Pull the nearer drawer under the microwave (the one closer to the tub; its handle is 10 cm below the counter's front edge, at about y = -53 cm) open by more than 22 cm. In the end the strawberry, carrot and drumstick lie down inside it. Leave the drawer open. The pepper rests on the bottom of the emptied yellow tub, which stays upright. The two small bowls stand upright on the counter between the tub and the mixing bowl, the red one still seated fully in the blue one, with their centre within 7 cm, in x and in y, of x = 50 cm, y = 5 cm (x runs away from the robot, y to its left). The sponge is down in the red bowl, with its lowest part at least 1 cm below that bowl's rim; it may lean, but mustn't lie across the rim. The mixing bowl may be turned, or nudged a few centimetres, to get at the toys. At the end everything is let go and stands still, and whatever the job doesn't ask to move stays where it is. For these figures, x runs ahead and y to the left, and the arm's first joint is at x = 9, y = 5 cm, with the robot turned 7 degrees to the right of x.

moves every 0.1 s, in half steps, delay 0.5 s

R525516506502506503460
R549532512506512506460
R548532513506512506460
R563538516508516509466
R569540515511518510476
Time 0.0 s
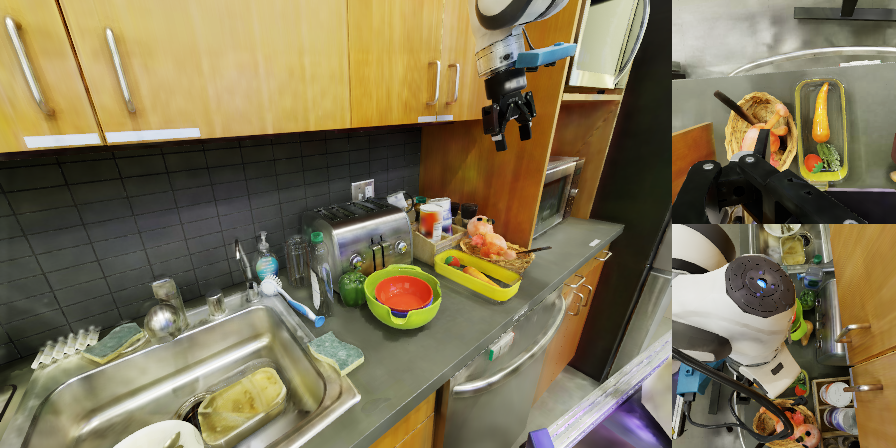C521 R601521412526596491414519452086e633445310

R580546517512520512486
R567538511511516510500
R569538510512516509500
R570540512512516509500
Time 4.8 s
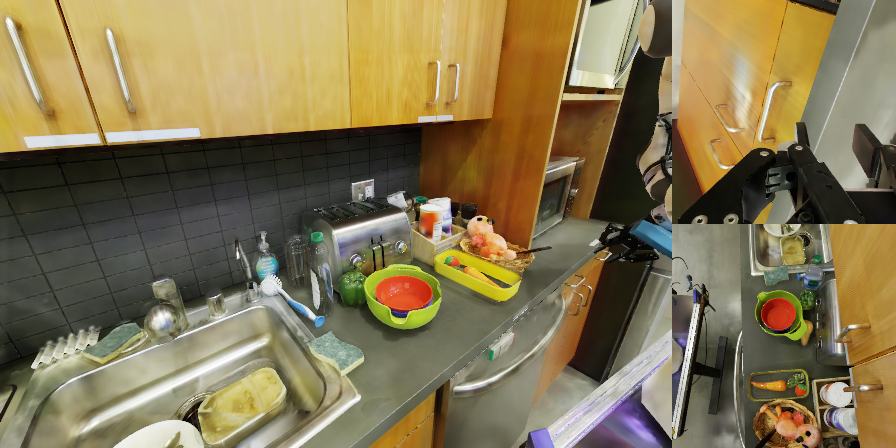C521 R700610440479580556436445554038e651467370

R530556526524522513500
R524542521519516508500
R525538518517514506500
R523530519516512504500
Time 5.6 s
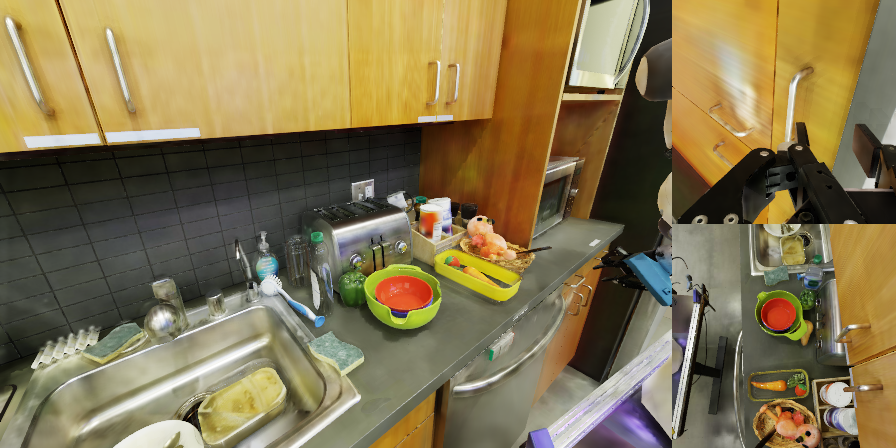C521 R706627444483564575458426553038e663482378

R517518513513510502500
R516518511511508503500
R515514510511508503500
R515508510509506499500
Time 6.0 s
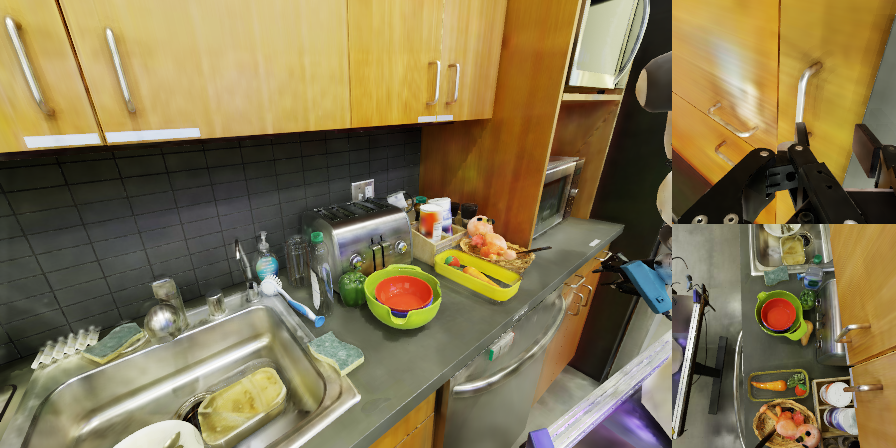C521 R708632445485559579463422551038e666487380

R514502508506504499500
R511498507506502499500
R510496508506502499500
R509496507506502499500
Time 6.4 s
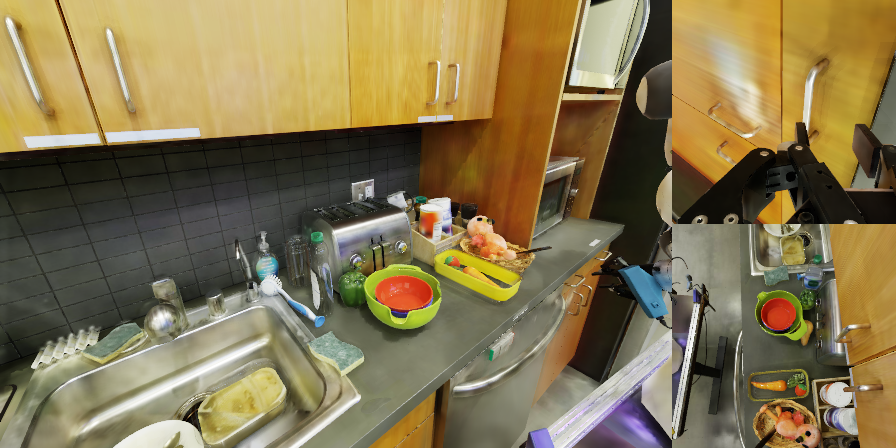C521 R708634446487556582467420550038e668490380

R509498507506502499500
R509498507506502499500
R508498505
R504516523506502499490
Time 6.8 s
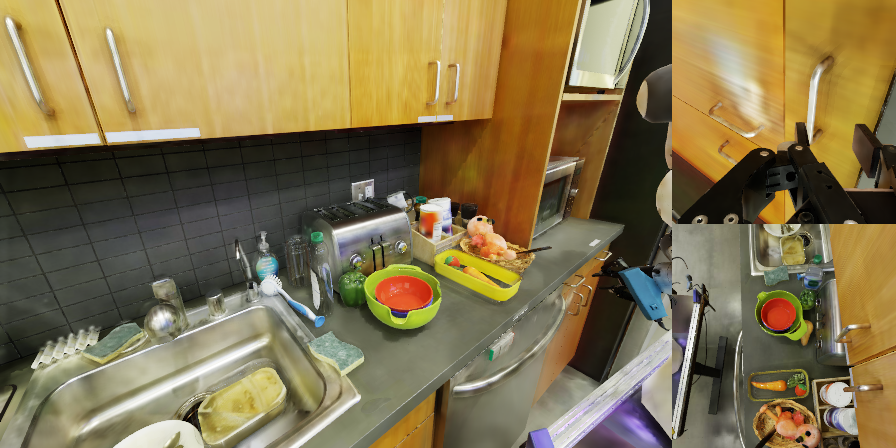C521 R709635446487555582468419549038e669492381

R501536541505502497490
R498552559503502498493
R497564569
R498562564
R502554557
R506542545
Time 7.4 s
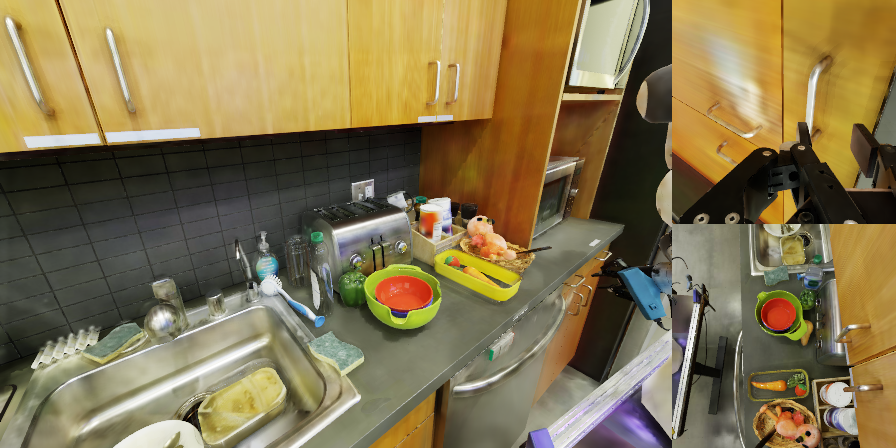C521 R709636447487555583468419549031e669493381

R511532538
R514522527
R513518522
R511514514497506499471
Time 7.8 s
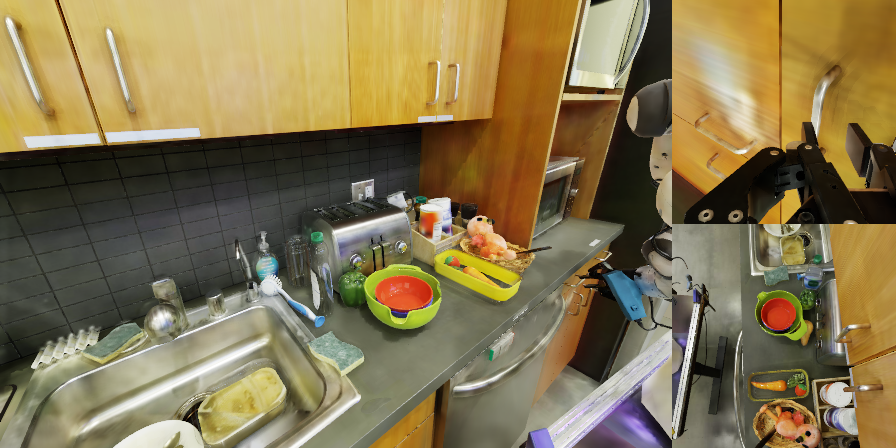C521 R707642456486553584468418547028e669500384

R511512510498506501471
R509510507498506501475
R510508506498506501485
R507504508498506501491
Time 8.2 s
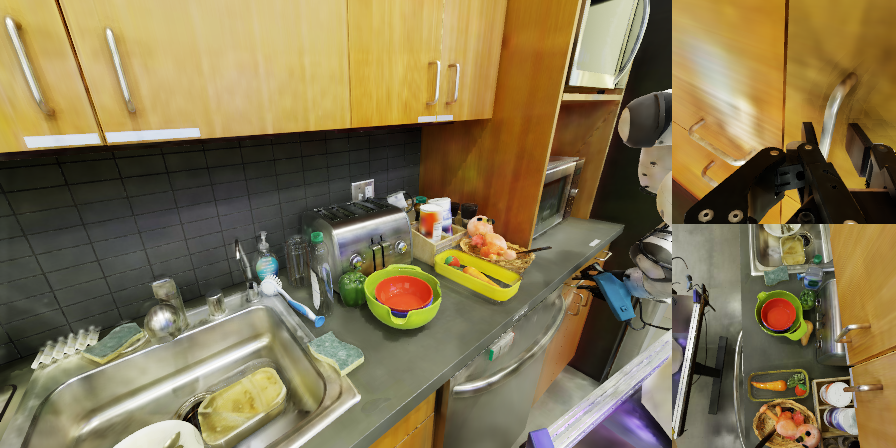C521 R706646460486553584467418546028e669504386

R507504508498506501491
R507504508498506501491
R507504508
R507504508
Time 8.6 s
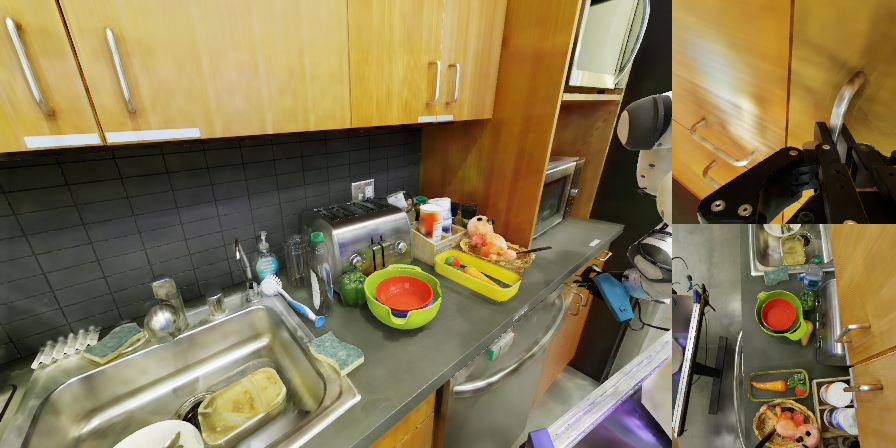C521 R706647461487553584467418547009e669505386

R507504508
R507504508
R520504490
R530504473
R546504449
R564504424
R567504421
R575504407
R579504402
R576504406
R579504402
R580504401
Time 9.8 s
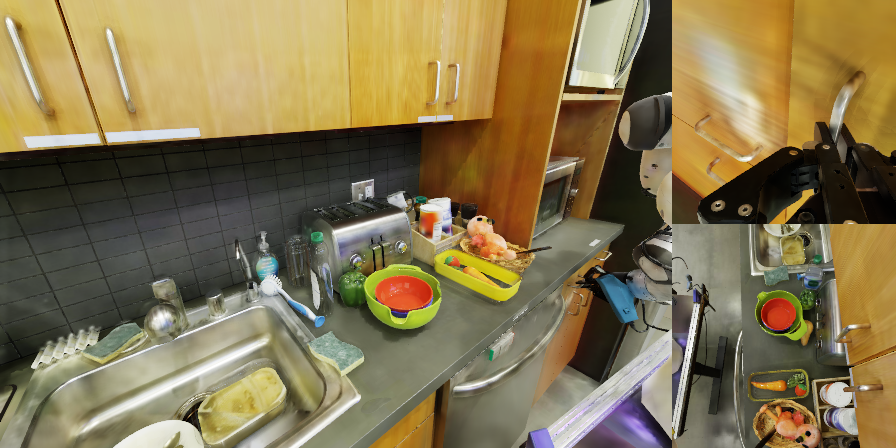C521 R708647458486553584467418546009e670505386

R575504407
R576504406
R576504406
R572504410
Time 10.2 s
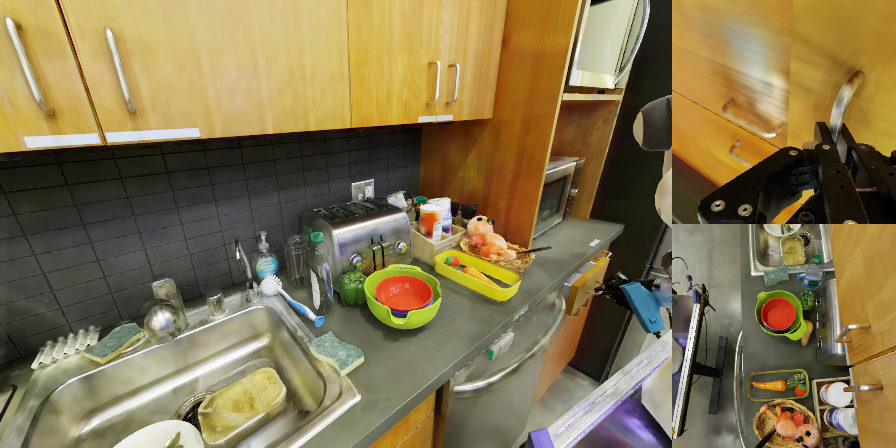C521 R716647447486553584468417546009e675505383

R574504409
R576504406
R572504413
R574504409
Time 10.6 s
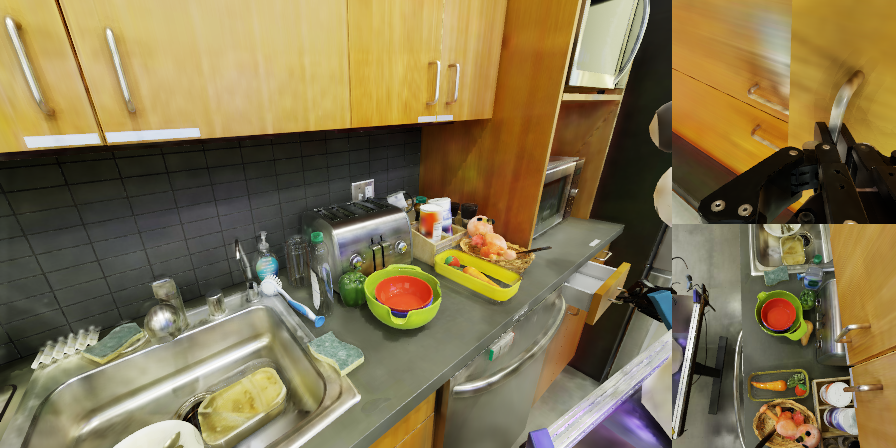C521 R723647436487553584468418547009e679505379

R572504413
R569504417
R555504437
R549504445
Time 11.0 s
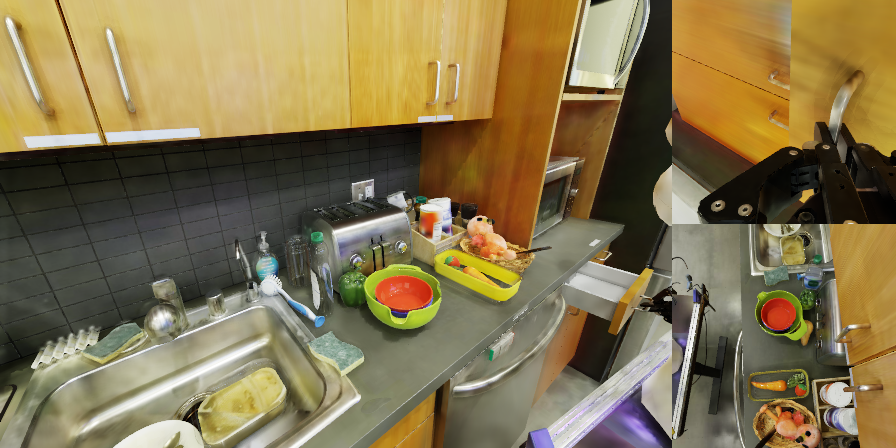C521 R731647425487553584469418548009e684506375

R544504453
R540504458
R539504460
R537504464
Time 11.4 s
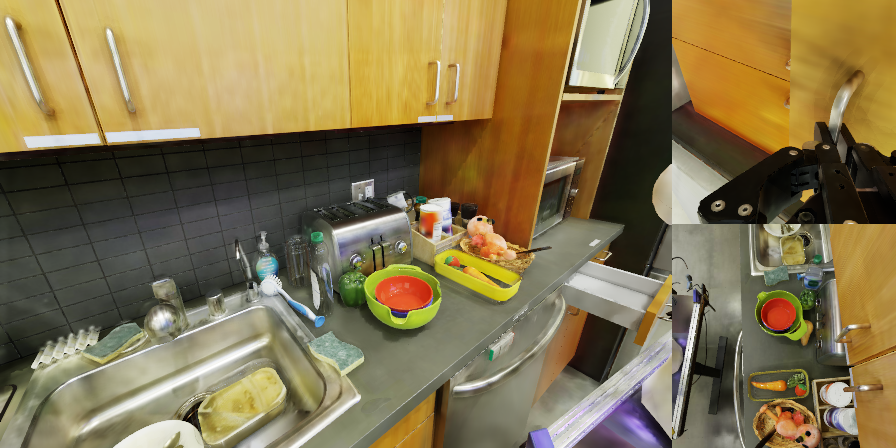C521 R738647414488554584469418548009e688508371

R535504465
R534504468
R534504468
R534504468
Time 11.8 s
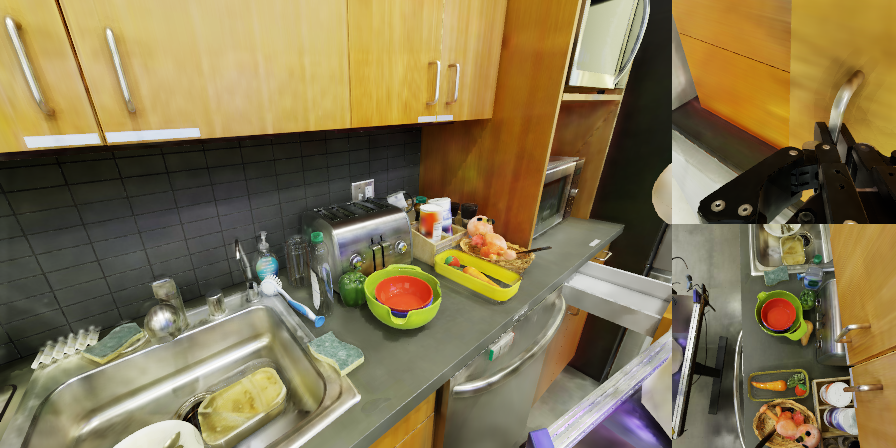C521 R742647408488554584469418548009e691509369

R532504472
R528504476
R525504480
R523504484
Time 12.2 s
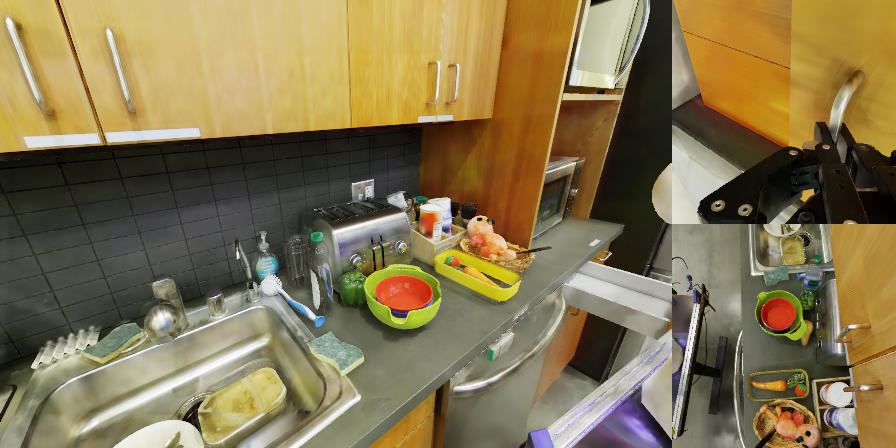C521 R744647405488554584469418548009e692509368

R521504485
R521504485
R521504488
R519504489
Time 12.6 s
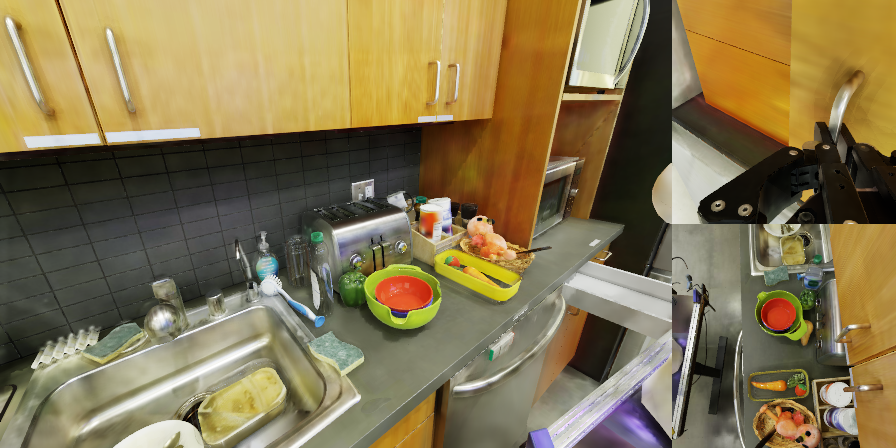C521 R745647403488554584469418548009e693510367

R518504491
R516504492
R516504492
R516504492502500499525
R516504492502500499525
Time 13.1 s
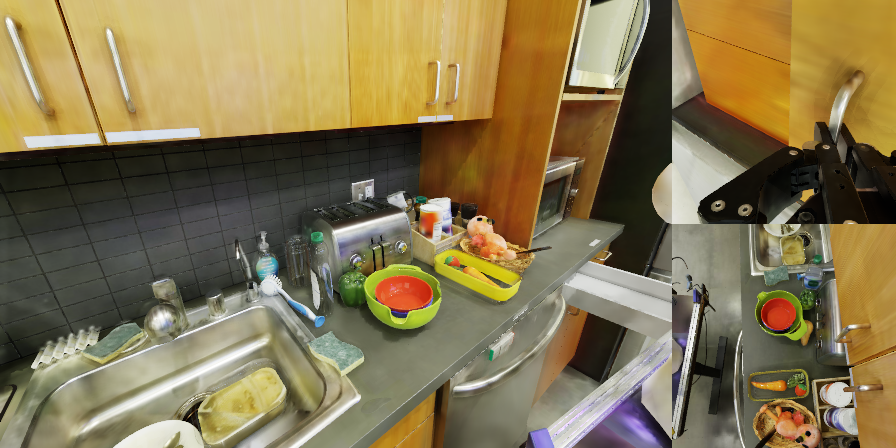C521 R746647403488553584469418548009e693510366

R516504492502500499525
R510504497500500500515
R503502501500498500505
hold
R497498502
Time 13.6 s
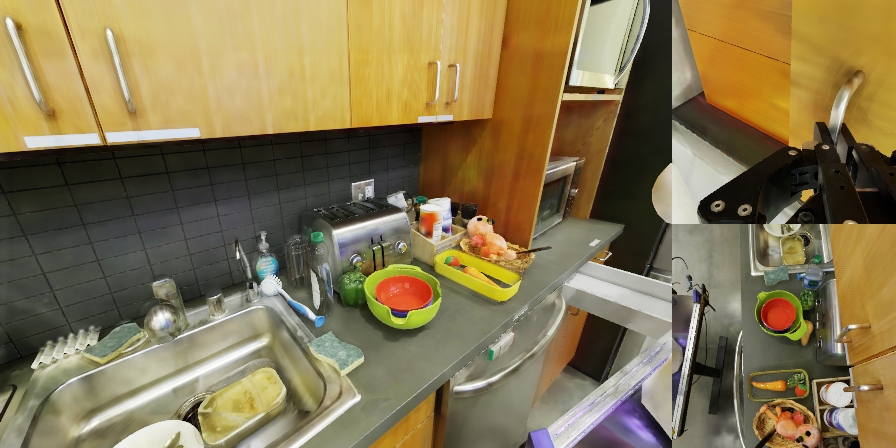C521 R747647402488554584468418548014e693510366

R497498502
R496498500
R496498500
R494498501
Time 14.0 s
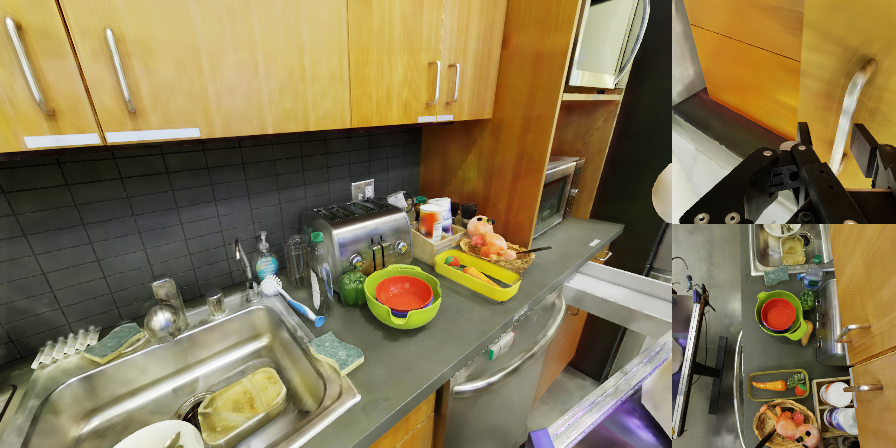C521 R749648401489554584468418548034e694511365

R494498501
R495476484500496500500
R495454468499494498500
R486406476495484491500
R473364490491474485500
R452332513489466478500
R448362522491474482500
R432362527490474480500
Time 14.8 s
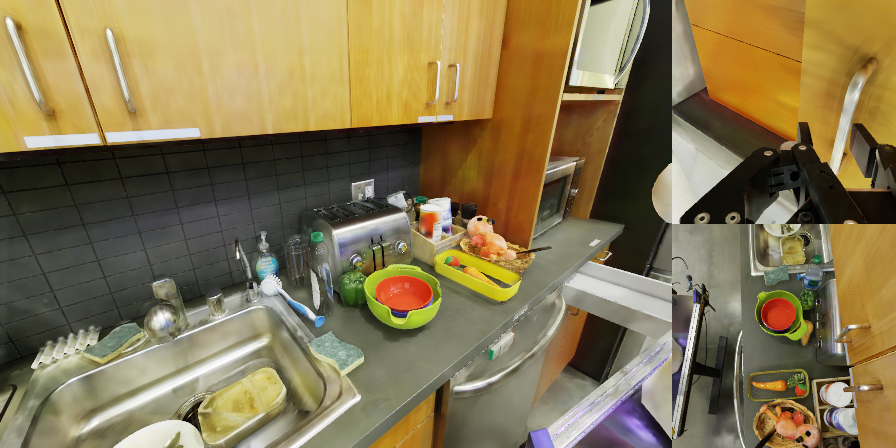C521 R749647401489554583467419548034e694510365

R405382524487470478500
R382386524484466473500
R374400526486468473514
R372416527488472477514
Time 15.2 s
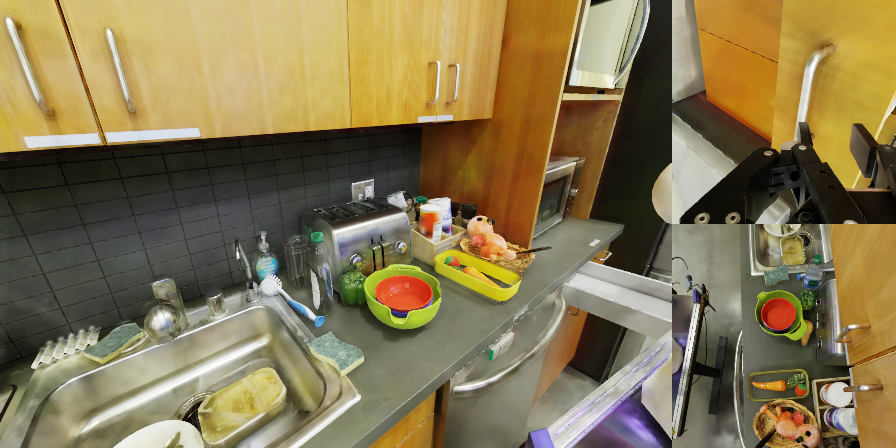C521 R749634398482558579456423547034e690501366

R373432522490474480511
R400452508495482484500
R405456505495482484500
R405456505495482484500
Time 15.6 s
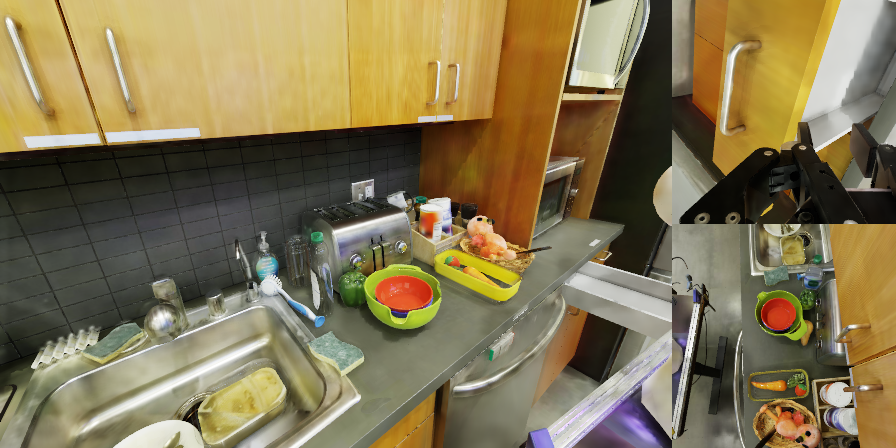C521 R741618403476566571442431543035e679485368

R398452509494478482500
R413456510496482486500
R408454513495482484500
R404454511495480484500
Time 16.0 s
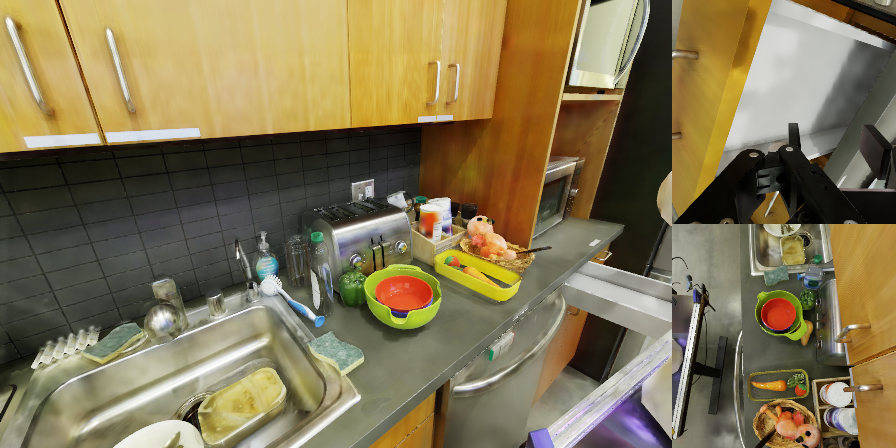C521 R726610409473572564431439538048e666473368

R397452510494478482500
R412456508496482486500
R409454508496482486500
R406454507495482487500
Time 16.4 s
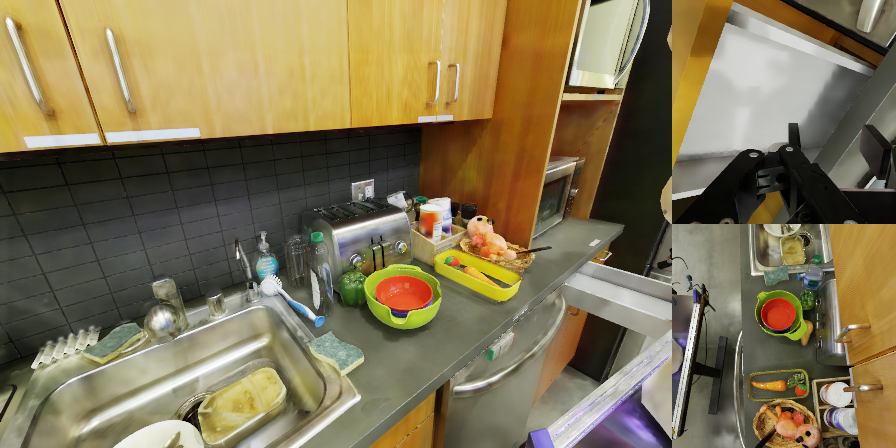C521 R716607412472576559423445534048e658466365

R397452510494480485500
R412458508496486489500
R406456510496486489500
R403458509494484490500
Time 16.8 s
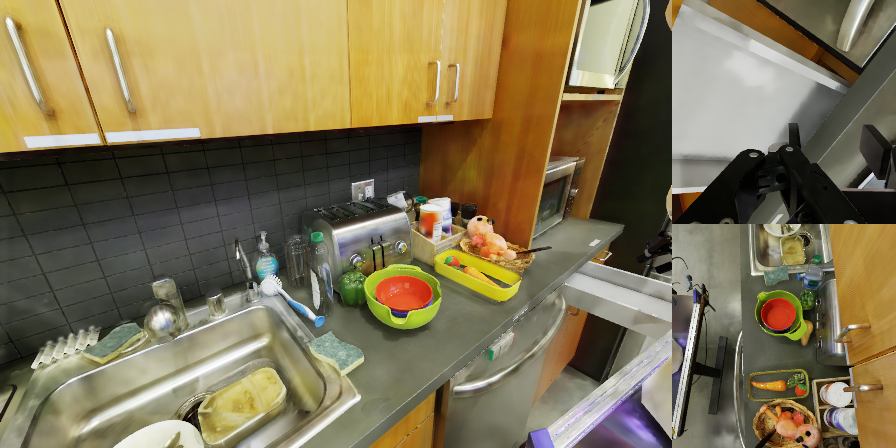C521 R705603415472580553416452527048e650460361

R394456510493482488500
R411462507495486491500
R405462505496484489500
R405462501496484489500
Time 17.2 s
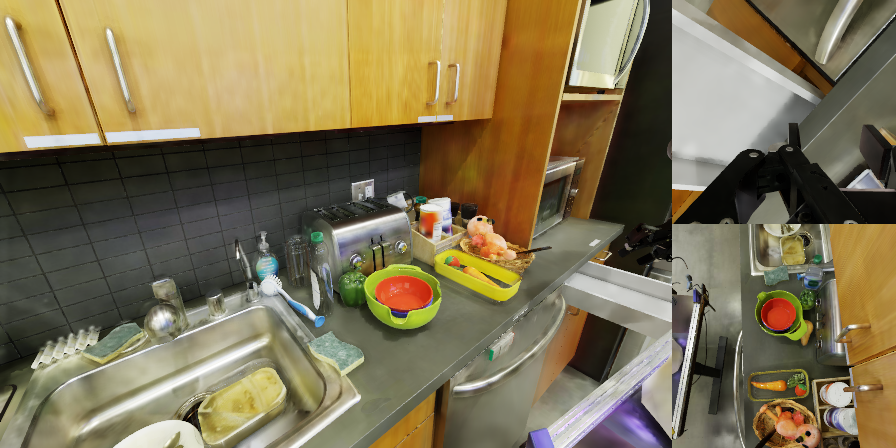C521 R694599418472584547411459520048e644454354

R396462501494482485500
R411466499496486489500
R407466500496484489500
R405468496496484489500
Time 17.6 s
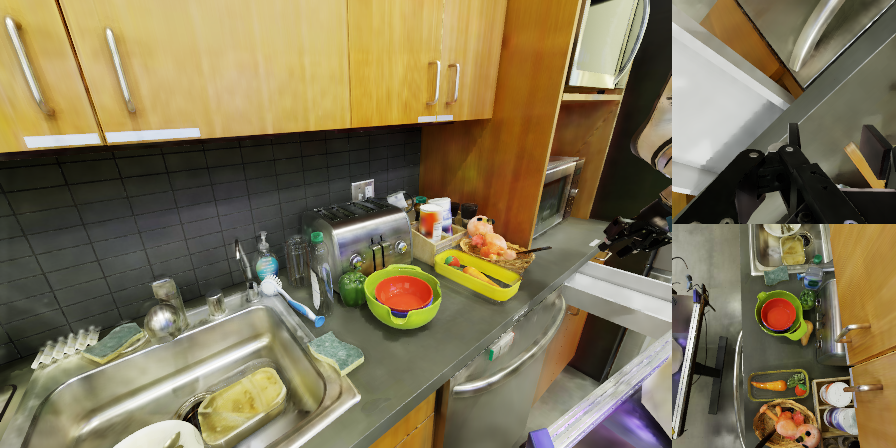C521 R683595421473587541407465513048e640451347

R397468496495482487500
R413472494498486489500
R409472492497484488500
R407474488497482488500
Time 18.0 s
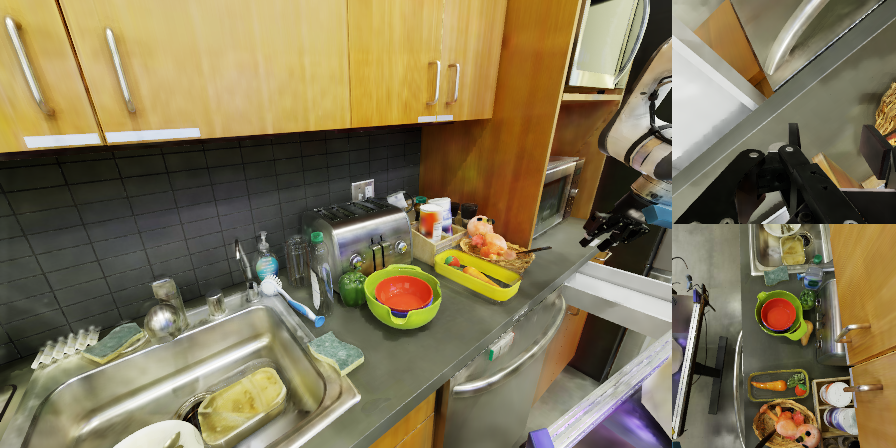C521 R671592424475591534404472505048e638448341

R398474489495480487500
R414476488498486489500
R412480485498486489500
R410482482497484488500
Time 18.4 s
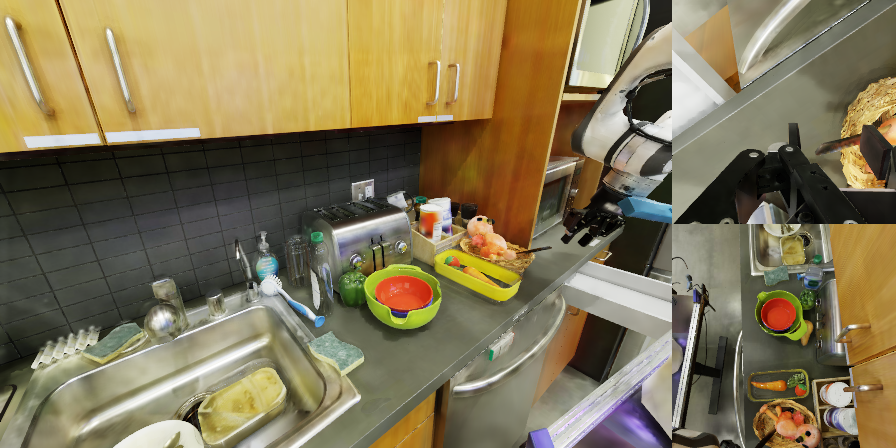C521 R660589426478593528403478496048e636447336

R402482480496482486500
R419484481497486488500
R419486478498486489500
R417488475496484489500
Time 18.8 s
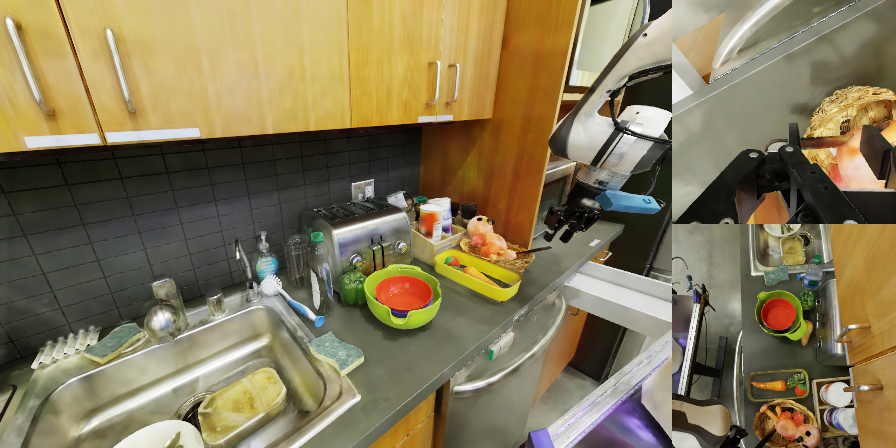C521 R648587426481596522402484487048e635446332

R408488471495480487500
R423490472496484489500
R420492468494484490500
R419492467491484489500
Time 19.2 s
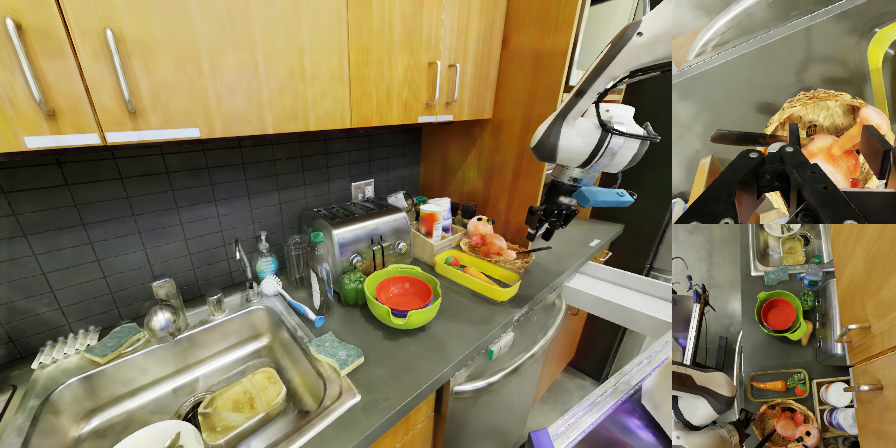C521 R635586426486597517403490478048e633445330

R417492466490482487500
R424490471491484489500
R436496478492486491500
R448502482492486491500
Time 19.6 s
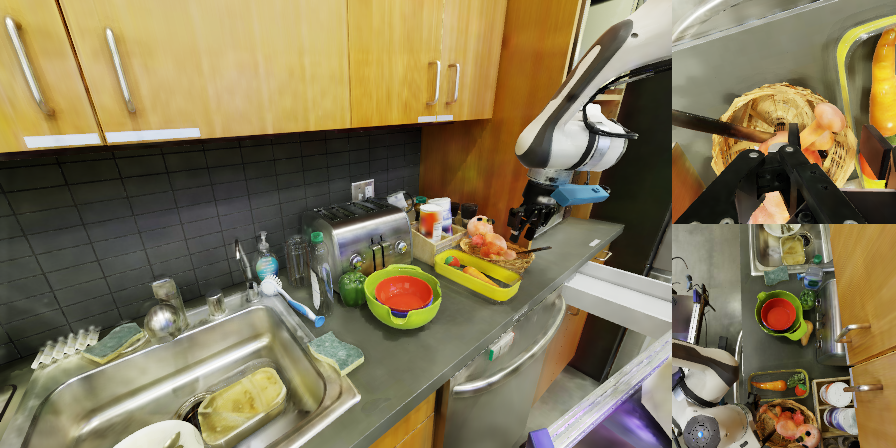C521 R623585426491599514405495469048e630445330

R458508483492488491500
R461512486492490491500
R467512487493492492500
R471512490493494492500
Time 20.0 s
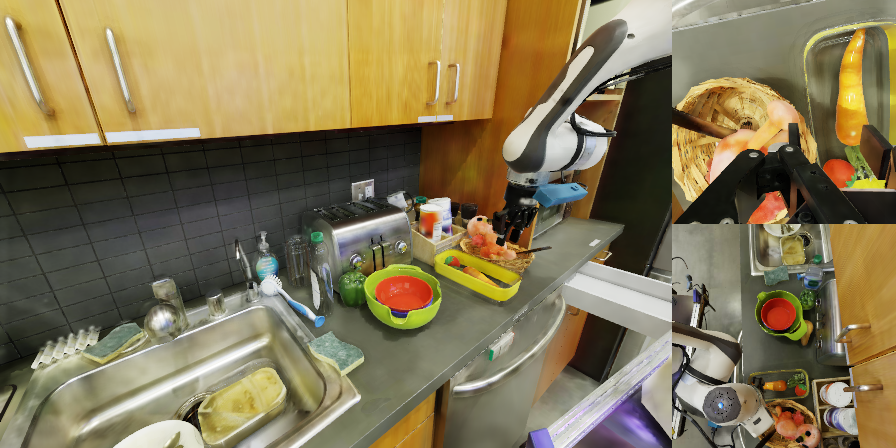C521 R612585423495599510408500460048e628445330

R473510490494494494500
R475510489494494494500
R475510489494494494500
R477508488494496494500
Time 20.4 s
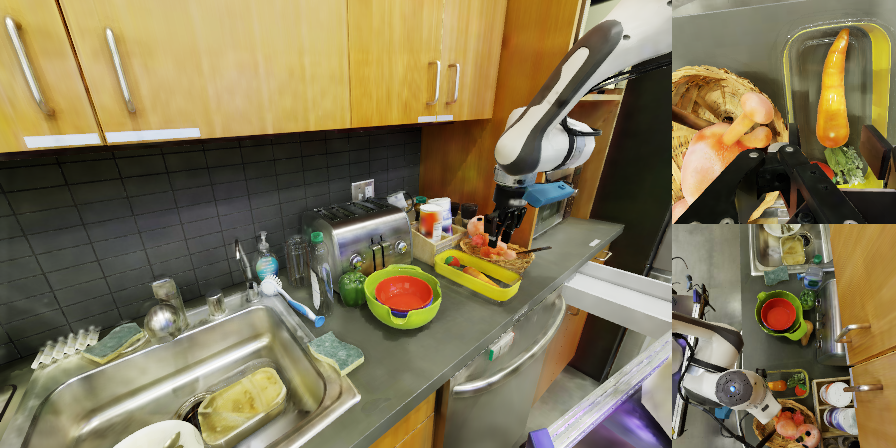C521 R606586422498600508411502454048e626445330

R482504490495498496500
R487502489
R489500490
R491500489
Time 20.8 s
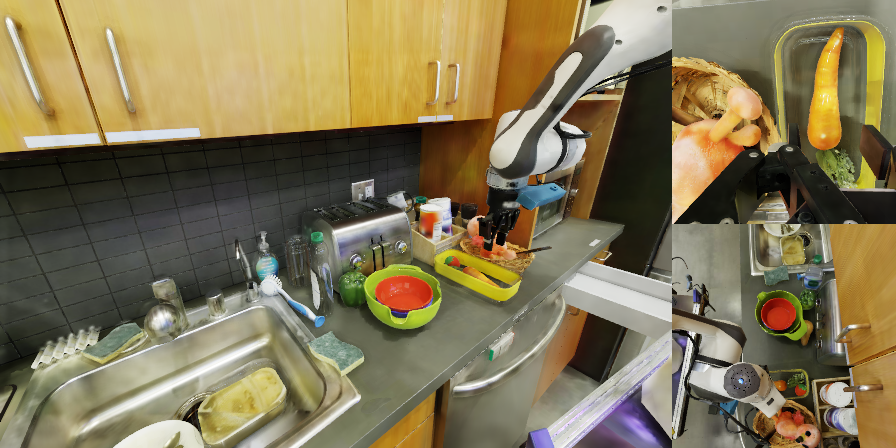C521 R603588421500600507413504451048e625446333

R491498489
R491498489
R491498489
R493500488
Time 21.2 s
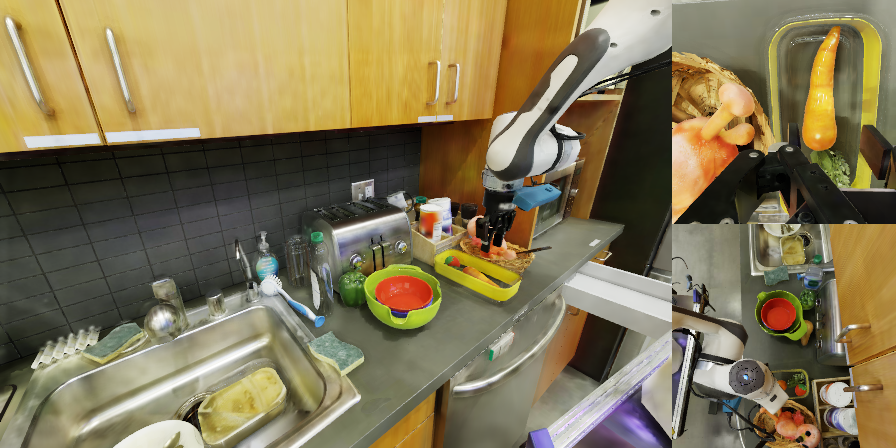C521 R602589421501600506414504450048e625446334

R493500488
R492500491
R493498492
R495498491
R495498491
R495498491
R495498491
